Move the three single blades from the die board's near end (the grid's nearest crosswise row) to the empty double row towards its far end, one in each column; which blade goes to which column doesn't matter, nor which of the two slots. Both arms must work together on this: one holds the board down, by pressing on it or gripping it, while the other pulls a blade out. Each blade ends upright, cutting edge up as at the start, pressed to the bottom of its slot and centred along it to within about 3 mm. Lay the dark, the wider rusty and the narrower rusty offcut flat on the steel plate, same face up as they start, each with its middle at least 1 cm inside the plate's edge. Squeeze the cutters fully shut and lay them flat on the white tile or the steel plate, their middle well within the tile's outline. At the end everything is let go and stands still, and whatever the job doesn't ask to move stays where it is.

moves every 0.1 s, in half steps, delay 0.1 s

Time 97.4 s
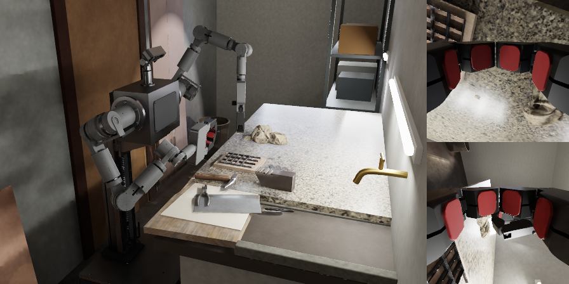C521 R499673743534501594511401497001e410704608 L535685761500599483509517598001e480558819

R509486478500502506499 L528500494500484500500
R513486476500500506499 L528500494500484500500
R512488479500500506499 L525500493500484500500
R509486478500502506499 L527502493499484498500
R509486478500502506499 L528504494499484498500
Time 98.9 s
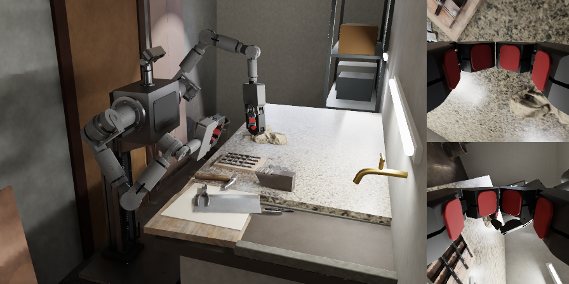C521 R507663725536505593529405494001e417699600 L556687757508598484468518593001e489562808

R510494473501502508499 L528506494500484500500
R510494473501502508499 L528504494500484500500
R508494476502502506499e503498497 L525504493497486499500
R510498473502502506499e497500499 L527504493497486499500
R508500474503502508499 L528504494500484500500e510510475
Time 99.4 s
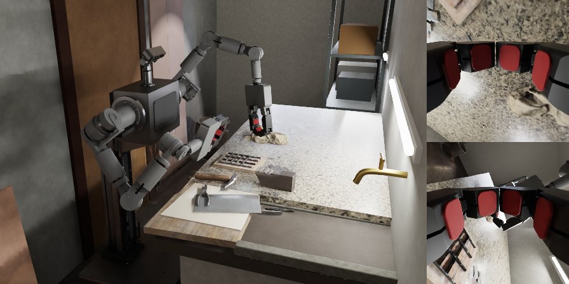C521 R509662718537506593535407492001e418697596 L563688755510598484455519588001e492564804

R508502474501502508499 L526506495500484500500e510512475
R508502474501504508499 L527506493500484500500
R508500474502504506499 L527504493500484500500
R508504474502502506499 L527504493500486500500
R508506474503502508499 L526506495500486500500
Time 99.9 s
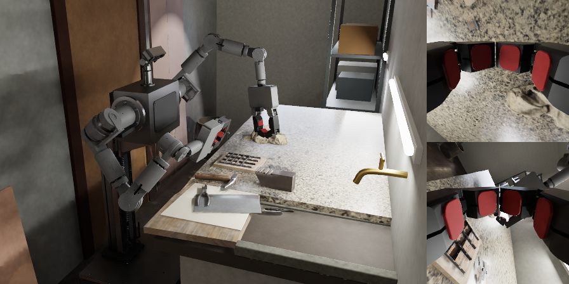C521 R512662711539507592541409489001e417697594 L571689753513598486443519580001e495567799

R507508472501504508499 L528506494500484500500
R507506472500504506499 L527504493498484501500
R508508474502504506499 L525504493498486501500
R506506475502502506499 L526506495500486500500
R506508475503502508499 L527506493500484500500
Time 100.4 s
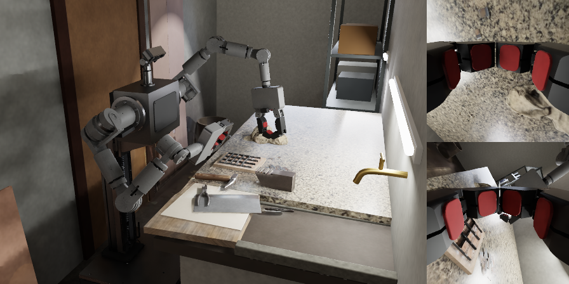C521 R514664704542508591546412487001e415696591 L578691752515598487433520572001e499571795

R507510472503504508499 L527506493500484500500
R507506472502504506499 L526506495500484500500
R506506475502504506499 L526506495500486500500
R506508475503504508499 L525506493500486500500
R506508475501502508499 L525506491500486500500
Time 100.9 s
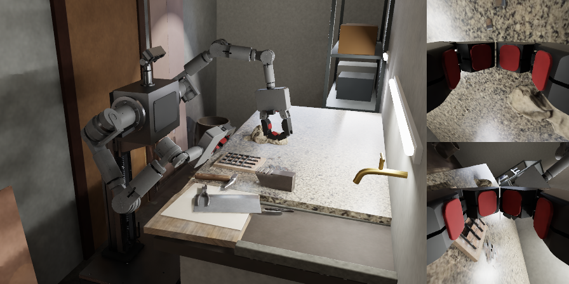C521 R516666697544509589550415483001e413696589 L585692750517598489424520561001e503577791

R506508475500502506499 L525508491500484500500
R505506479501502504499 L519508493498488501500
R505506479502504506499 L514512493498492501500
R507506476502504506499 L515518488500490500500
R508508474502504506499 L508522487500494500500
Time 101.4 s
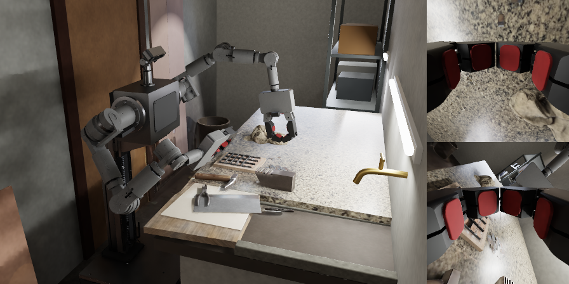C521 R517668691546510588555419481001e411695586 L590694748518598490417521552001e507582788

R506508475502502506499 L502522487
R505508473503502508499 L500522487
R507508472503504508499 L499524485500498500500
R508508474502504506499 L499524485
R504506482499502504499 L500516489
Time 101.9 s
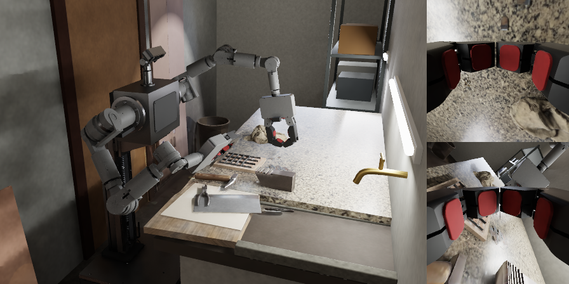C521 R519670684548511587559422477001e409695584 L591700745518598490416520551001e509585785

R503506480500502506499 L501508496
R506506475502504506499 Le494502489
R507508472502504506499 Le494500489
R508508474502504506499
R508508474503504508499
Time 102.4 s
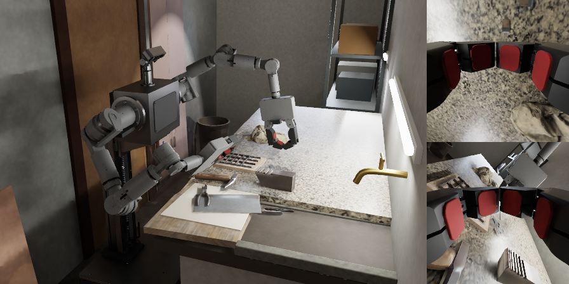C521 R521672677550513585562426475001e408694582 L591702743518598490416521550001e508586784

R506506475503502508499
R505508473502502506499
R506506475502504506499
R508508474500504506499
R507508472501504508499
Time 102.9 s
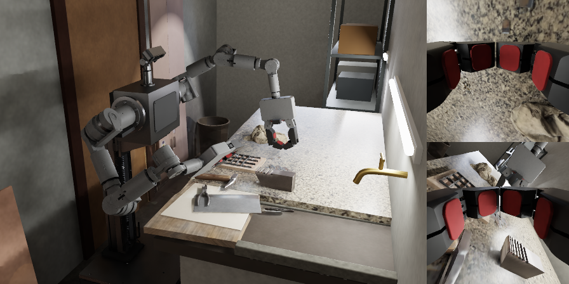C521 R523674670552515584566431471001e407693580 L591702743518598490416521550001e508586783

R507506472503504508499
R506508475502502506499
R506508475502502506499
R508506474502504506499
R507506472502504506499
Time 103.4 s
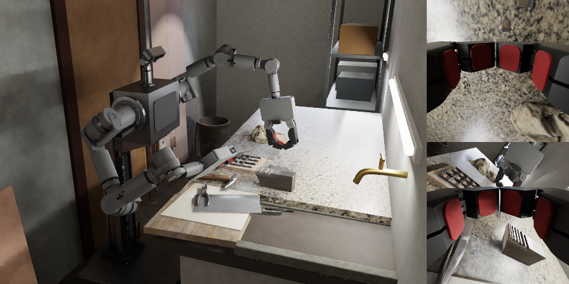C521 R524676664553516583569435468001e406691578 L591702743518598490416521550001e508586783

R505508473502504506499
R506508475503504508499
R507506476503502508499
R508506474502502506499
R507506472502504506499
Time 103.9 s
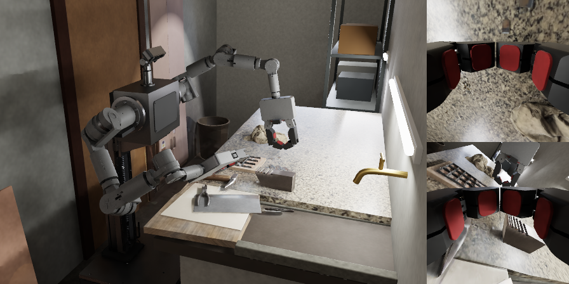C521 R526678656555518582572440464001e406689575 L591702743518598490416521550001e508586783

R505508473500504506499
R506508475500504506499
R508508474503504508499
R508508474503502508499
R508506474502502506499
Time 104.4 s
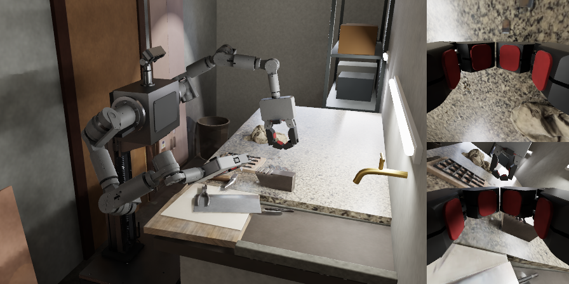C521 R528680650557520580574445461001e406688574 L591702743518598490416521550001e508586783

R506506475502504506499
R505508473502504506499
R506506475502504506499
R508506474503502508499
R508506474503502508499
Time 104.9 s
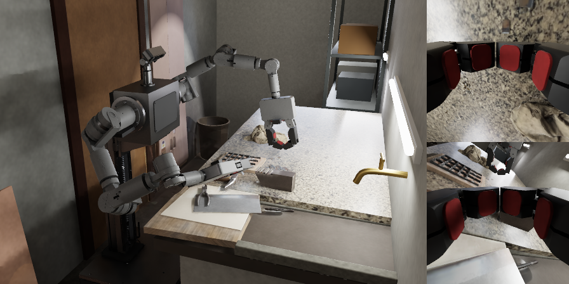C521 R530682643558522579576450458001e406686572 L591702743518598490416521550001e508586783

R508506474500504506499 Le495502491
R506508475500504506499 Le495502491
R506510475502502506499
R506512475502502506499
R507512476501504504499
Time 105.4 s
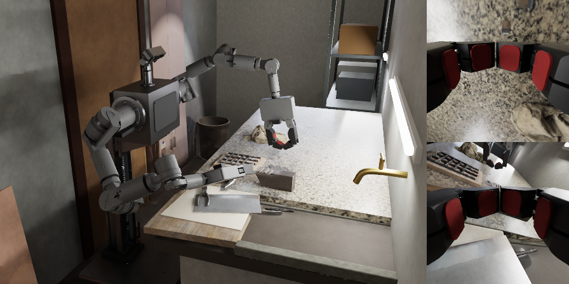C521 R532684636559524577577455455001e407684570 L591702743518598490416521550001e508586783

R507512476501504504499
R505514477501502504499
R504508482501502504499
R504512486
R502516489
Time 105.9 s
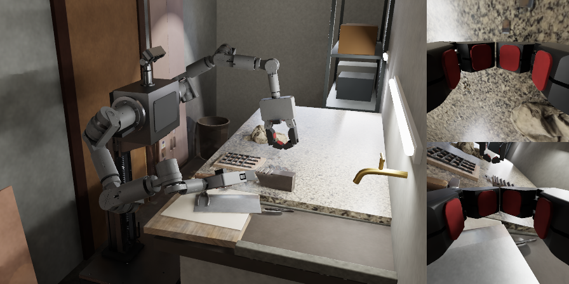C521 R533688630560525576578459453001e408683569 L591702743518598490416521550001e508586782

R501516491
R502514493
R502512493
R500510494
R500510494
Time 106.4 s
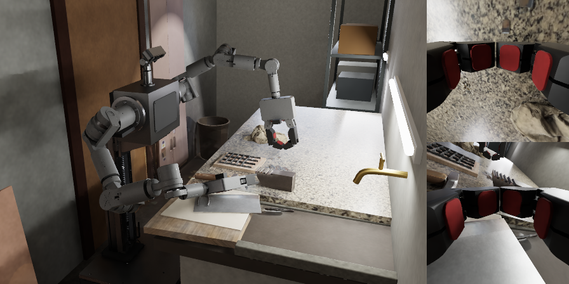C521 R533691628560525576578459453001e408683569 L591702743518598490416521550001e508586782

R501510496
R501508496
R501508496
R501506496
R501506497
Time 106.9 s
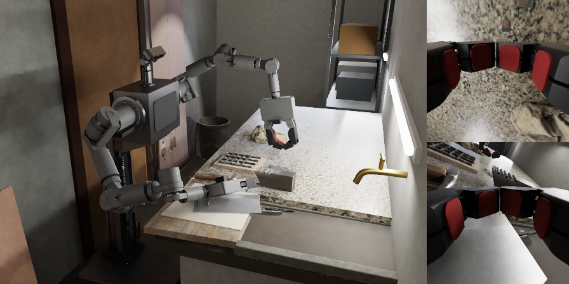C521 R534694626560525576578459452001e408683569 L591702743518598490416521550001e508586782

R501506497
R501504497501500502499
R501504497
R501504497
R499504498
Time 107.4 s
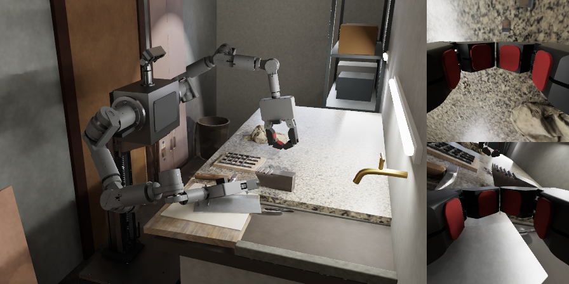C521 R534695625560525576578460452001e409683570 L591702743518598490416521550001e508586782

R499504498
R501504497
R501504497
R499504498
R499506498
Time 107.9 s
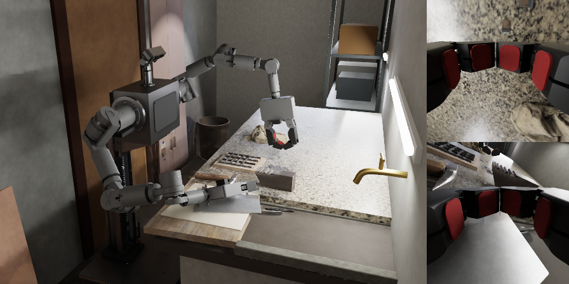C521 R534696625560526576578460452001e409683570 L591702743518598490416521550001e508586782

R501504497
R501502497
hold
hold
hold
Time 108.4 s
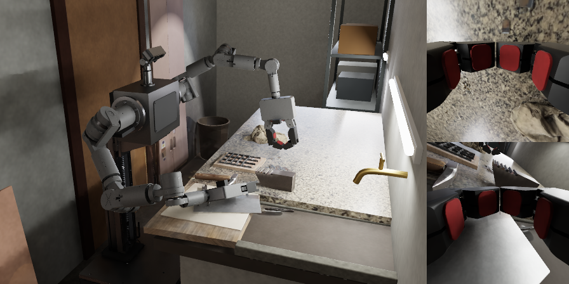C521 R534697624560526576578460452001e409683570 L591702743518598490416521550001e508586782

hold
R500496500500500500515
R500494500500500500515
R500486500500500500525
R500480500500500500505
R500470500500500500522
R500462500500500500529
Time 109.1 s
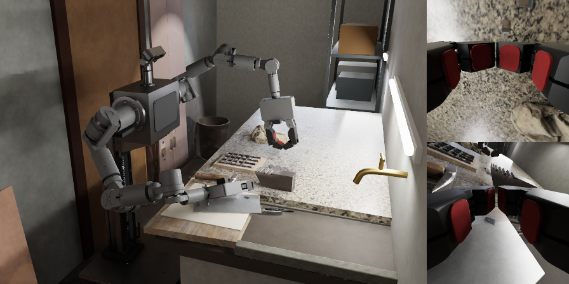C521 R534693624560526576578460452031e409682569 L591702743518598490416521550001e508586782

R492444513499498496540
R482430528497494491540
R481452530499494490532
R485478524499496492533
R486490522500496494512
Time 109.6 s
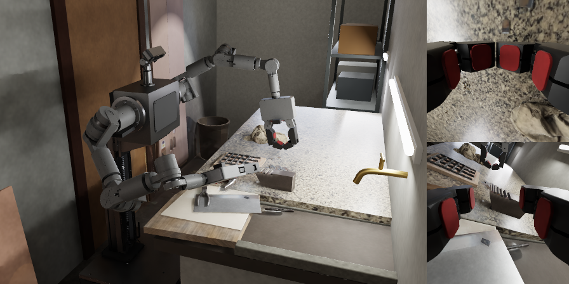C521 R531679629558523578577454456102e409680568 L591702743518598490416521550001e508586782

R486490522497494492500
R487490524497494492500
R487490524499496492500
R486490522500496494500
R486488522498496494500
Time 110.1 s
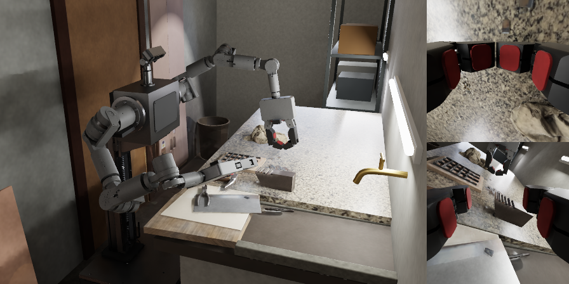C521 R528678635557521580576449459106e408682569 L591702743518598490416521550001e508586782

R486488522497496492500
R486490522499494492500
R486490522499494492500
R485488524500496494500
R485490524498496494500
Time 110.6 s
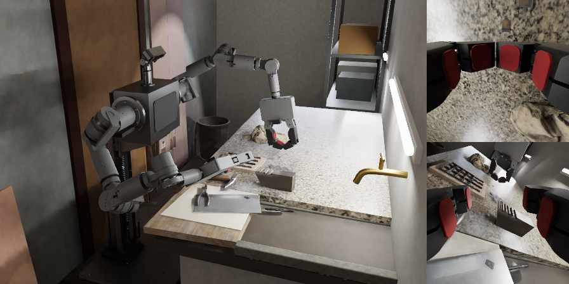C521 R524675641554518582574443464106e407684570 L591702743518598490416521550001e508586782

R486490522497496492500
R486488522499496492500
R487490524500494494500
R487490524497494492500
R487490524497496492500
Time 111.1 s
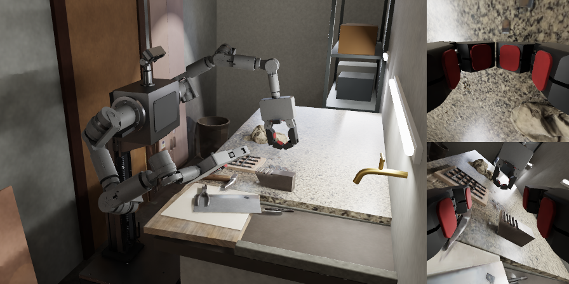C521 R521672647552516584571438467106e406686571 L591702743518598490416521550001e508586782

R487490524499496492500
R487492524500496494500
R487492524498496494500
R485492524497496492500
R487490524499496492500
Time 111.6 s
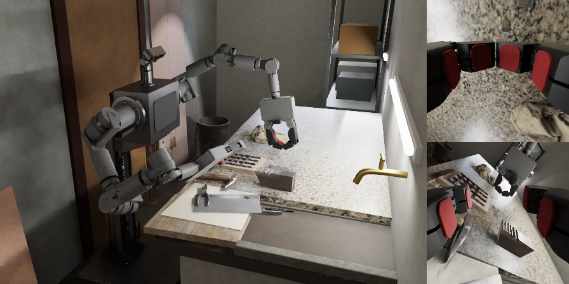C521 R517669654549513586568432472106e406688573 L591702743518598490416521550001e508586782

R488490521499496492500
R489494523497496492500
R488496526498496494500
R488496526499496492500
R488496526499498492500
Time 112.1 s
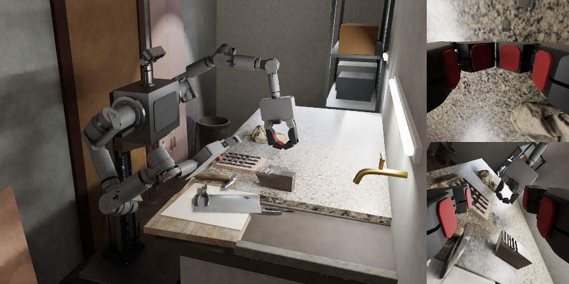C521 R514667659547511588564427475106e405689575 L591702743518598490416521550001e508586782

R488496526497498492500
R488496526497496492500
R490496525497496492500
R490496525498498494500
R490498525498498494500
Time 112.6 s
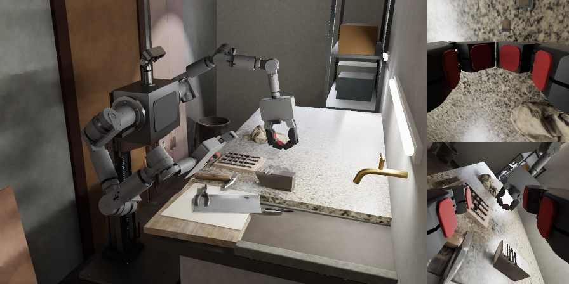C521 R510665667545510589559422478106e404692577 L591702743518598490416521550001e508586782

R490500527499498492500
R490500527499498492500
R490502527498498494500
R490502527497498492500
R490500527497498492500
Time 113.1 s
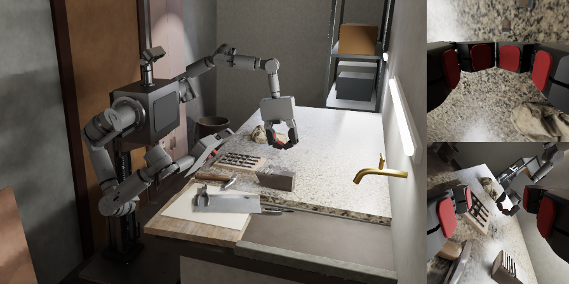C521 R508665673544508589555419480106e403694580 L591702743518598490416521550001e508586782

R490500527497498492500
R492500526497498492500
R492504526500500494500
R492504526500500494500
R490506527497498492500e489506506
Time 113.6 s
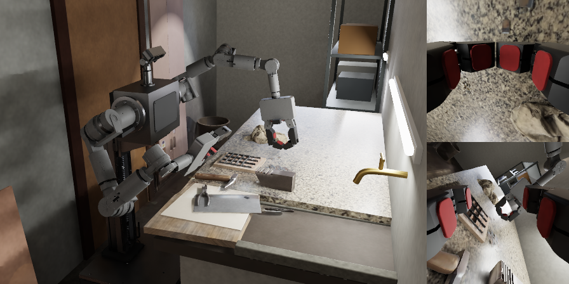C521 R506666680544507590549415482106e402697583 L591702743518598490416521550001e508586782

R490504527497498492500e491504505
R492504526498500494500
R493504528498500494500
R493504528497500492500
R492504526497500492500
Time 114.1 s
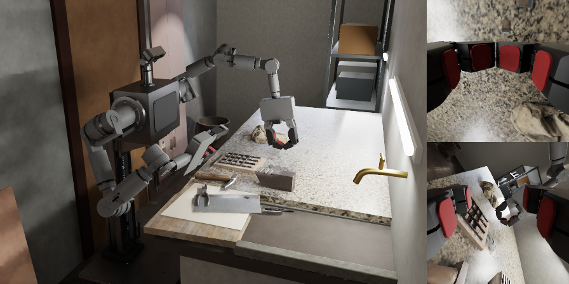C521 R503667687543506590544411485106e400699586 L591702743518598490416521550001e508586782

R492504526497498492500
R492506526499498492500
R492506526500500494500
R493504528498500494500
R492504526497500492500
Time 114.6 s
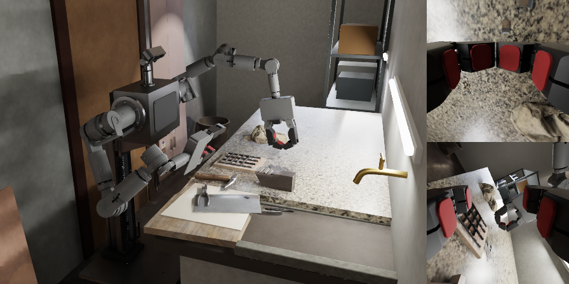C521 R501668694543505590538408487106e398701590 L591702743518598490416521550001e508586782

R492504526497500492500
R492506526498498494500
R492504526497498492500
R491504529497500492500
R491504529499500492500
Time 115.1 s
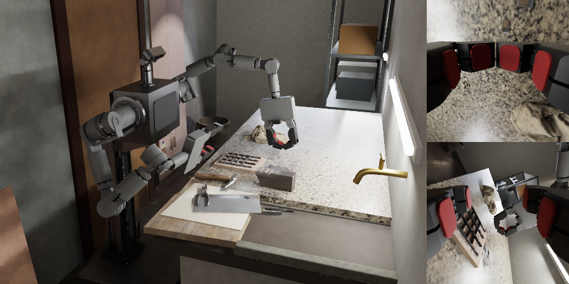C521 R499669701542504590532406489106e397703593 L591702743518598490416521550001e508586782

R492504526500500494500
R492504526498498494500
R493504528497498492500
R493504528497500492500
R492504526498500494500
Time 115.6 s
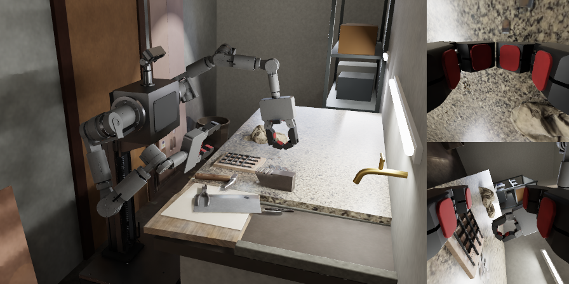C521 R497670709542503591525404491106e395705598 L591702743518598490416521550001e508586782

R492504526498500494500
R492504526497500492500
R490504527499498492500
R492504526499498492500
R492504526497500492500
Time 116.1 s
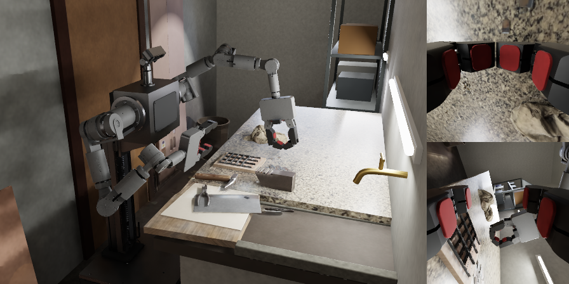C521 R495671716541502591519402493106e393707602 L591702743518598490416521550001e508586782

R492504526498500494500e494508530
R492504526498500494500e494508530
R491504529497500492500
R492506526497500492500
R494506525498498494500
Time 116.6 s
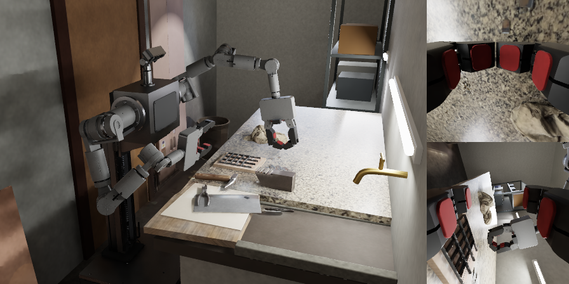C521 R493673723541501591513401496106e391708608 L591702743518598490416521550001e508586782

R494506525498498494500
R493504528499500492500e489506529
R493506528499500492500e486506533
R492506526498498494500
R492508526498498494500
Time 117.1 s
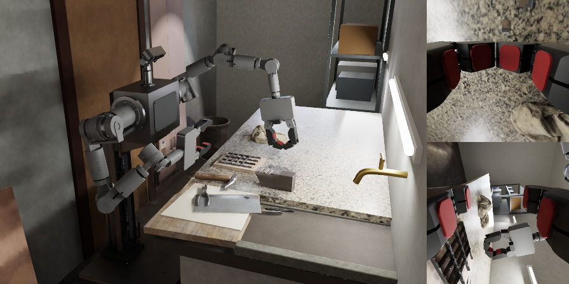C521 R490674730540500592506400497106e389709614 L591702743518598490416521550001e508586782

R492508526497500492500
R494506519
R497512516499500496500
R498518518
R498522520e485502524
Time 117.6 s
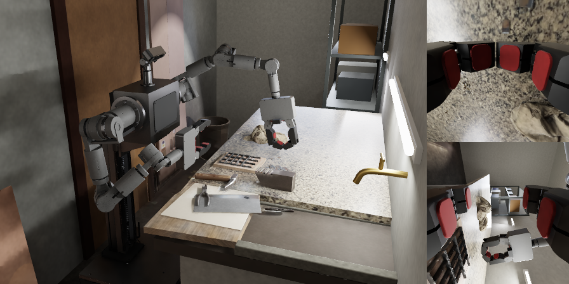C521 R489676735540499592501400499106e387710617 L591702743518598490416521550001e508586782

R499516515499500498500e487502524
R501518510
R503522508
R501526510
R501526510
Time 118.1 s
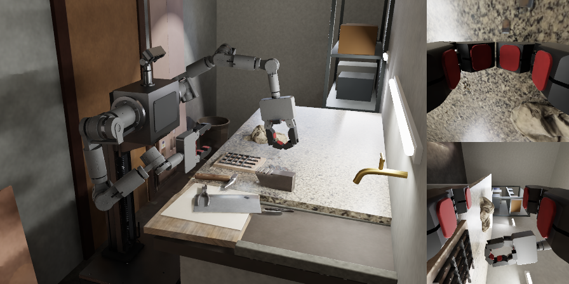C521 R490682738540500592500400500106e385710621 L591702743518598490416521550001e508586782

R501526510
R503526509
R501528510
R501526510e491500516
R501526510e493500517
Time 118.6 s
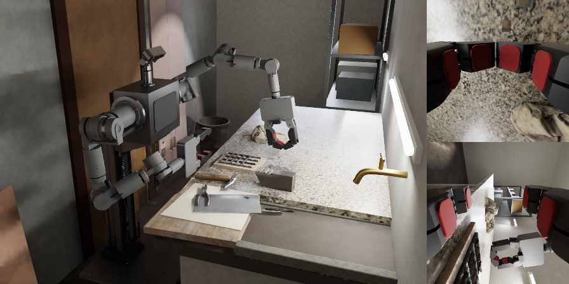C521 R490689741540500592500400500106e383710622 L591702743518598490416521550001e508586782

R501524510
R501524508
R503522508
R503520508
R500516506
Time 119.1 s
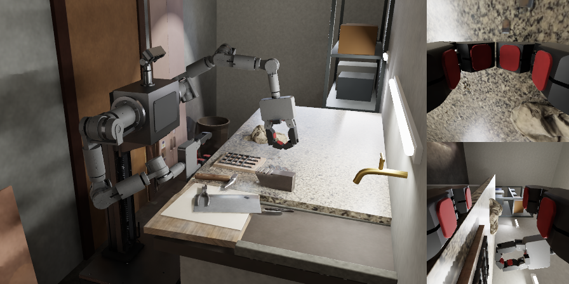C521 R491696743540500592500400500106e382710624 L591702743518598490416521550001e508586782

R502514506
R502514506
R501512504
R501512504
R499510504
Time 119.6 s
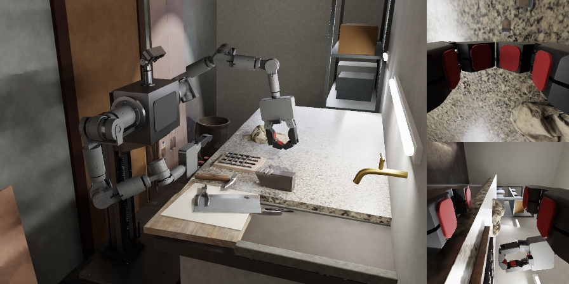C521 R491700745540500592500400500106e381710625 L591702743518598490416521550001e508586782

R501508504
R501508504
R501508502
R501506502
R501506502
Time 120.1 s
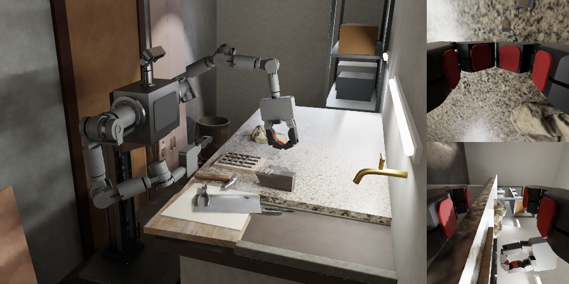C521 R492702745540500592500400500106e381710625 L591702743518598490416521550001e508586782

R501506502
R501504502
R501504502e505500490
R501504502e505500490
R500506500
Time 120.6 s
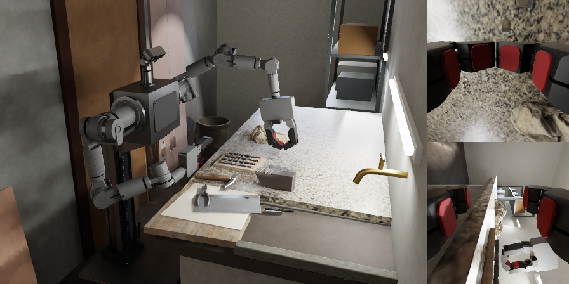C521 R492703746540500592500400500106e381710625 L591702743518598490416521550001e508586782

R501506502
R501504502
R501504502
R501504502
R501506502
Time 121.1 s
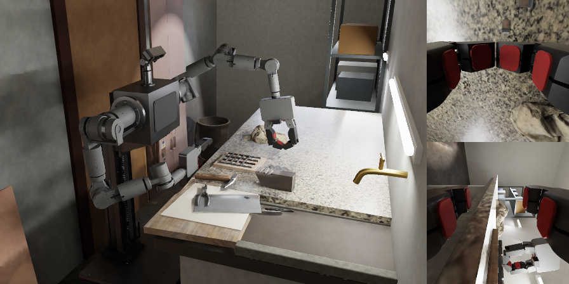C521 R492705747540500592500400500106e382710625 L591702743518598490416521550001e508586782

R501504502
hold
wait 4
L499502498
L499504498
L499504496
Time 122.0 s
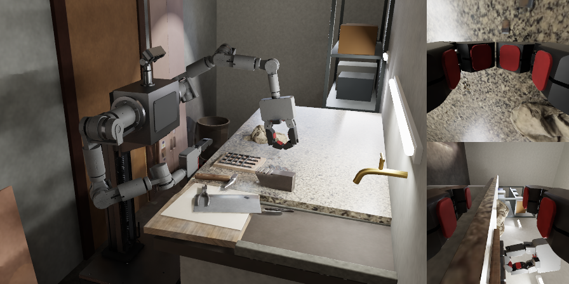C521 R492705747540500592500400500106e382710625 L591702743518598490416520550001e508587782

L499504496500498500500
L501504496
L501504496
L499506496501500502500
L501504497
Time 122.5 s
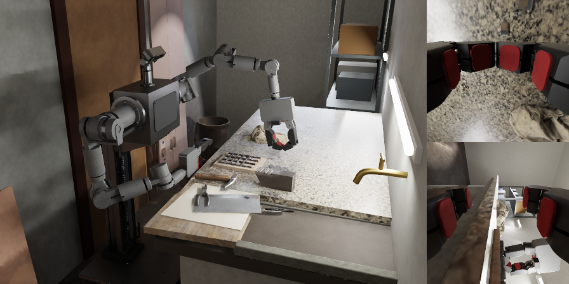C521 R492705747540500592500400500106e382710625 L591703742518598490416520550001e508587782

L501504497
L499504498
L499504498500498500500
L499504496
L499506496
